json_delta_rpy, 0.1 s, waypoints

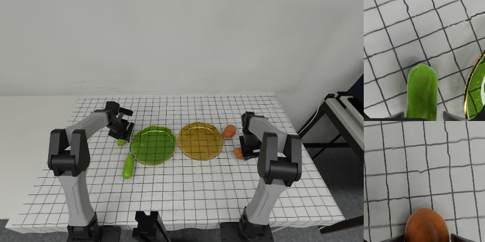R 343 -374 35, -3 -37 -93, -100 9 -1, 72. L 447 268 25, 33 -14 -93, -36 -93 1, 62. Camera -94 -44 810, 65 -2 -76, -3 -100 0

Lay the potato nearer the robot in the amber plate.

{"right": {"position": {"x": -7.4, "y": 0.8, "z": -5.6}, "rotation": {"roll": 0.2, "pitch": 1.3, "yaw": 0.1}}, "left": {"position": {"x": 0.3, "y": 1.2, "z": -1.0}, "rotation": {"roll": 0.4, "pitch": -0.2, "yaw": 0.1}}}
